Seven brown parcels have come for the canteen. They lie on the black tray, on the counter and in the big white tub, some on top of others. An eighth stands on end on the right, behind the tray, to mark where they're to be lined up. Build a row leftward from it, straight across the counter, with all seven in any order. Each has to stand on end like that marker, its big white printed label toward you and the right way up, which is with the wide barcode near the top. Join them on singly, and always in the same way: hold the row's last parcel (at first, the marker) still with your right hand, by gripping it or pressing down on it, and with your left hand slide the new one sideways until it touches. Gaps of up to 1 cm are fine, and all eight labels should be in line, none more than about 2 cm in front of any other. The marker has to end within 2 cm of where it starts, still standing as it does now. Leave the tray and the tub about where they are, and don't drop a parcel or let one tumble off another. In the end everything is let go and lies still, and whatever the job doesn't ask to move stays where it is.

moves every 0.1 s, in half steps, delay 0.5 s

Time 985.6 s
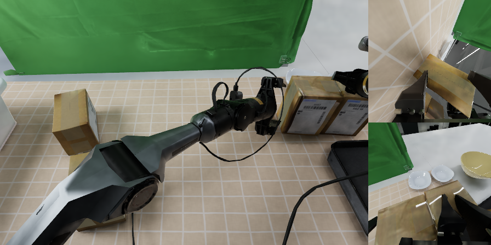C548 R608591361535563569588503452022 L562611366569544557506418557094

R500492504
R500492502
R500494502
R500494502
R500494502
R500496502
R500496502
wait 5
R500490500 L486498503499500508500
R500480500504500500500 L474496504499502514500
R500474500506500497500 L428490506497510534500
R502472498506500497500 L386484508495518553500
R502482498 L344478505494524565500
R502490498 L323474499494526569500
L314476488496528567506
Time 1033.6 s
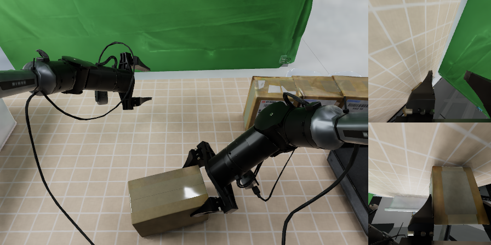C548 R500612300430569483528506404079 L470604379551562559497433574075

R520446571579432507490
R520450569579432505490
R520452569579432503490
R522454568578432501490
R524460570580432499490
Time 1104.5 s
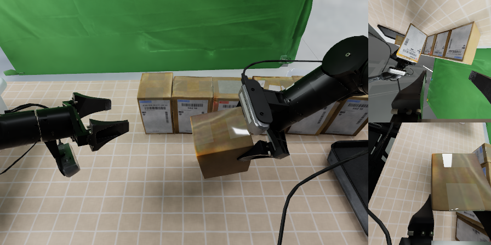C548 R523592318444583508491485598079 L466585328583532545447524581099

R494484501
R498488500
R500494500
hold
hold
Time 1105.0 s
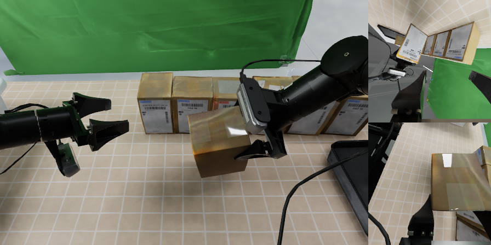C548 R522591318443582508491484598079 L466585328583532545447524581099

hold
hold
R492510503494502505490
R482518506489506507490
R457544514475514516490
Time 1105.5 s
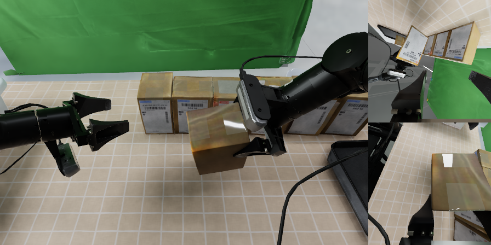C548 R521589318442581509491483598079 L466585328583532545447524581099

R437570519460520524490
R443574519464520521490
R459566514473516516490
R480542506485510507490
R492528499490504503490
R497518494494500501490
R499518494
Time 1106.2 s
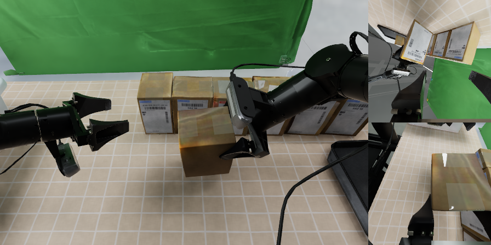C548 R514594320435576504498494600079 L466585328583532545447524581099

R499518494
R501518494494500499490
R501514494
R500508496
R500504498
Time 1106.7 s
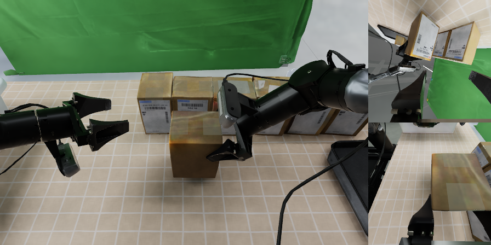C548 R510599323431572503505500600079 L466585328583532545447524581099

hold
hold
hold
R500508500 L502500500508504505500
R500516500 L504500500517508513500
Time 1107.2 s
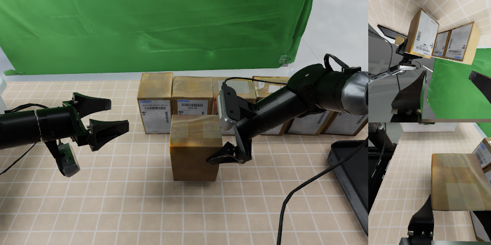C548 R510601322431573501505502600079 L466585328583532545447524581099

R500524500 L512500499538520525500
R500528500 L516500499555532535500
R500518502500500500508 L520500498572540544500
R498508502 L524498498580546547500
R500504502502500500521 L526496496584548547500
R500506502500498498521 L526496496584550547500
R508496499502498498511 L526496496586550545500
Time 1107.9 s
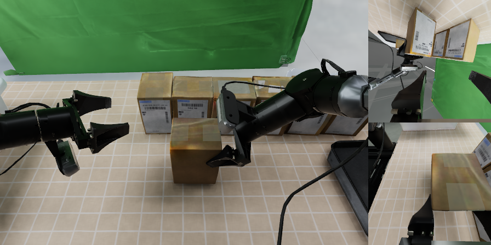C548 R511603322432573501505503600079 L466586328583532545448516584099

R518486498 L526496496586552543500
R534458499 L526496496588552541500
R548432496502498496500 L526496494588554541500
R560418497 L524498494590554538500
R566420494 L524498496589554536500
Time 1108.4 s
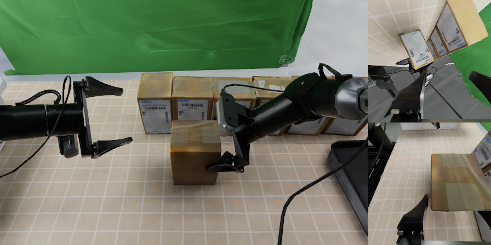C548 R510605322431573501506504600099 L469586330585537538483452586099

R557426505506502497500 L524498496589556534500
R546428516510508497500 L524496496589556532500
R526418546518518496475 L524496494589556530500
R514410569522528496475 L524496494589556528500
R501402604522544500465 L526498494589558528500
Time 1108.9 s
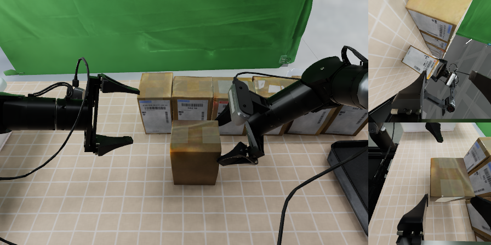C548 R517596322432573501505503600099 L474584331586541530526414543099

R493400631522558504477 L526498496589560526500
R485400650521568514467 L526498496588562524500
R482406658518572523477 L526500494588562524500
R482410660517574533481 L527502492586562523500
R482406662520574540491 L527502492586564523500
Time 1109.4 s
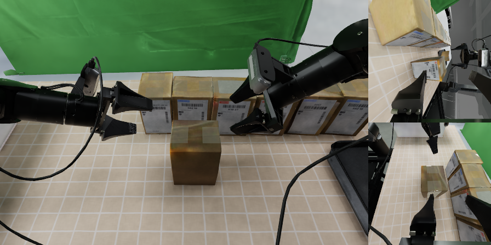C548 R523581330433573514516495599069 L479582331587544522548416475099

R485402654522570550500 L531506491580566523500
R489400648525568556500 L537510489576566524500
R496420613524552548500 L537514487554552523500
R499436580521536538500 L535516489538538521500
R504460542516520519500 L522510498519520516500
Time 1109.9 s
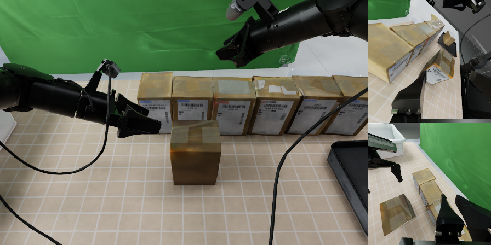C548 R518562361441561553560489579025 L486581328587548512535456417099

R506472520509510509500 L510504505513508509500
R505478508506504503500 L503500510508502505500
R505480506506502499500 L503498510506500503500
R505484506506502497500 L503496510506500503500
R506486503506502497500 L503496510506498501500
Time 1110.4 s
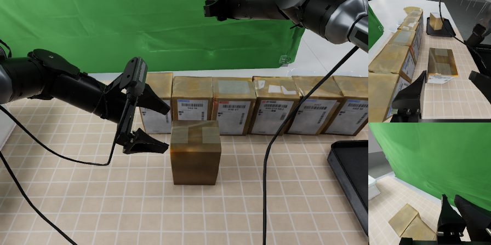C548 R515549386451536580586505551023 L494583322582557499502495400099

R504488504 L501498508
R504492502 L501498506
R502492502
R502496502
hold
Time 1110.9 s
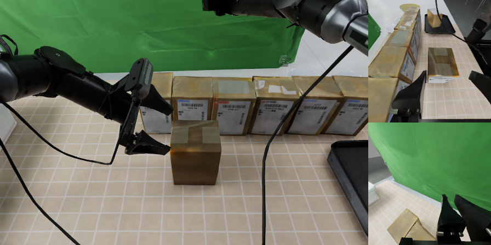C548 R515547388452533581587506549023 L495584322581559498500497400099

hold
hold
hold
L506504499501500506500
L514512499501502510500
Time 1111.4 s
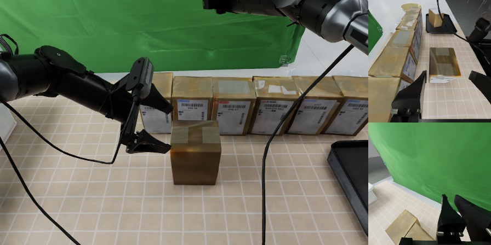C548 R515546388452532582587505549023 L495584323580559500501499400099

L520522500501502516500
L522530500500500518500
L524536502498500520500
L524538502498498522500
L524536502498498522500
L524536502498498522500
L530542501498498526500
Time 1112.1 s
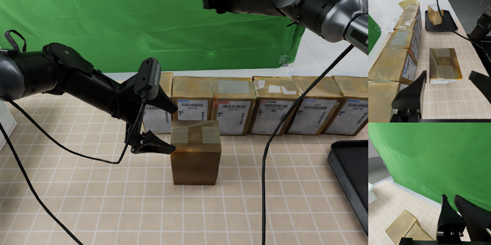C548 R515546388452532582587505549023 L498585323577563500499501400099

L536548501499498530500
L536548501501496530500
L534546503501496530500
L520532504500496520463
L506520503499498512463
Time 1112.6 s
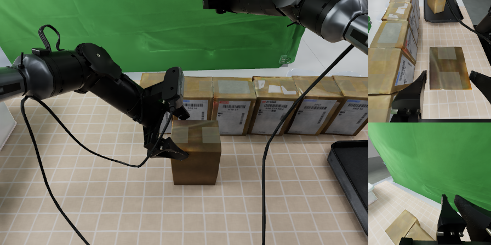C548 R515546388452532582587505549023 L504591322568574499498501400099

L498512504499498506477
L496512502498498504484
L494512503498498504484
L494510503498500502484
L494510503
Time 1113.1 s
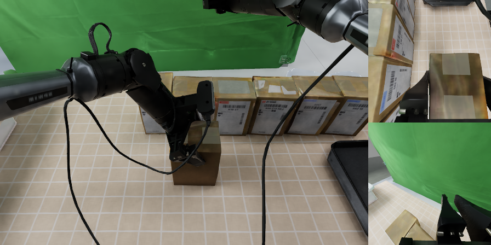C548 R515546388452532582587505549023 L512599322554584499498500400083

L496508500
L496492500
L496476498
L484434499502494500490
L474390500506488495490
L454348502511478489490
L440326505517470485490
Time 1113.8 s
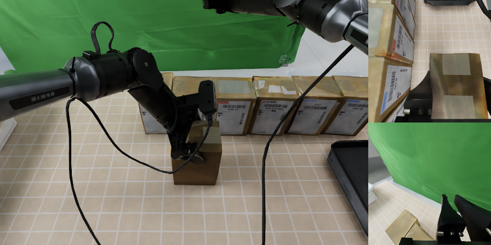C548 R515546388452532582587505549023 L512599322553585500498501400079

L421328513523462484490
L411334520527454486490
L403360535529448489490
L397380543528444494490
L387410558528438500490
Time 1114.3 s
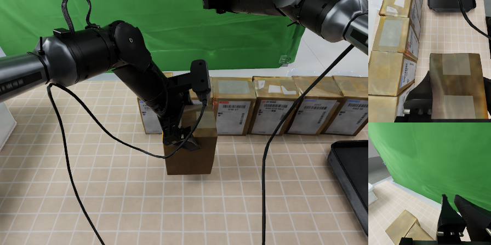C548 R515546388452532582587505549023 L507585324553584506506503400079

L380428573529432506490
L373452585527428508490
L371470591523426508490
L381494587516430505490
L395516583510434501490
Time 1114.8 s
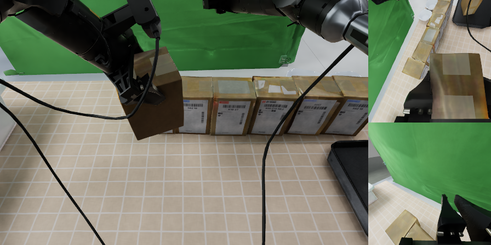C548 R515546388452532582587505549023 L488558331549579537539518410079

L421550579499438492490
L438576576493440485490
L458606570488438473490
L470626569483436465490
L483634560485440461490
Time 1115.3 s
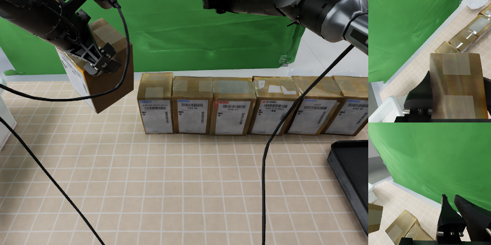C548 R515546388452532582587505549023 L462556349517576562574532441079

L491636553487444461490
L497600536495460470490
L500568524500474480490
L501524514505488488490
L503498510505494492490
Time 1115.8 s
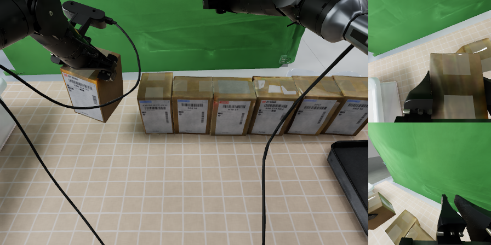C548 R515546388452532582587505549023 L450575363500582558594519473079

L503488506505496494490
L502488504506498495490
L502486504506498495490
L502486504504498496490
L500488502
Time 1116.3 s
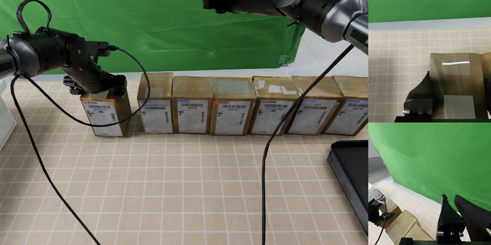C548 R515546388453532582587505549023 L448598370499586551600503498079

L500488502
L500488502
L500490502
L500492502
L500494502
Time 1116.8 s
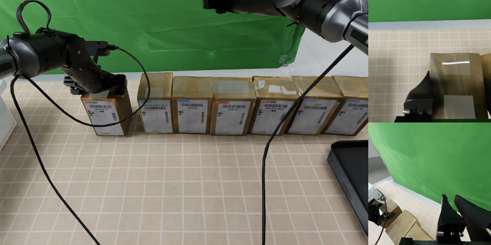C548 R515546388453532582587505549023 L448599370499586551600502499079

L500496502
hold
hold
hold
hold
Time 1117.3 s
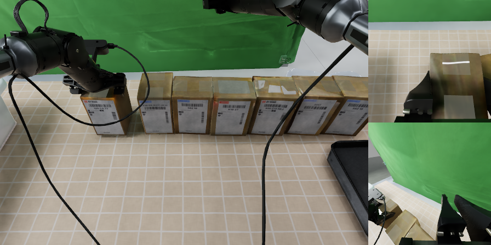C548 R515546388453532582587505549023 L448598370500586552600501499079

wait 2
R492506495498500500500 L500508502
R485514491496498498500 L500514504
R458540478490494495500 L500522504
R433566466481490492500 L500532504500500502490
R408592452477488486500 L500532502500500502508
R395608443473486484500 L500530498
R390622435472486482500 L498526496496502502521
R392626433472486480500 L498524496496502502521
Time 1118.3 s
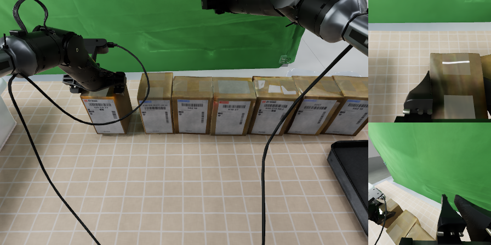C548 R514547387452532582587505549023 L448597371500585552600501499079

R402624434476488482500 L499514488494502505512
R412618437480490482500 L498502480494502503500
R440598455485492485500 L497474466494502503500
R462576473487496489500 L496448450494502503500
R481560488489498493500 L495432444
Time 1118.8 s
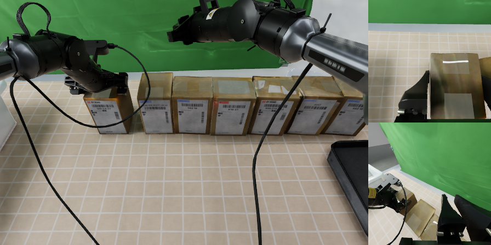C548 R494563377449547572583505556023 L448598372500584554600499500093

R496556496491500493500 L497430442
R502550498491500493500 L492452449492496497500
R504544496491500493500 L486472455489490493500
R506532495494500495500 L473494468488470475500
R506524495494500497500 L460508477487454461500
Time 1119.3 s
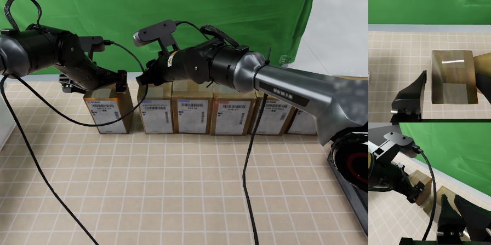C548 R478583367449559563579503561023 L447593368500584554600500501099

R506518495 L455514488487438445500
R504516496 L457516494489432437500
R503516494 L462516501490430433495
R503514494 L465516509490428431495
R503514494 L467522513490428431494
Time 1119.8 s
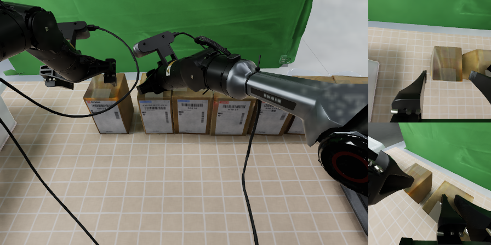C548 R478589367451562561579503561023 L444583361501585552599493509099

R502510496 L467532517488430429500
R502506498 L473548518484434431500
R502506498 L478558520480436431500
R502506498 L491574517476448436500
R502504498 L501590514475458438500
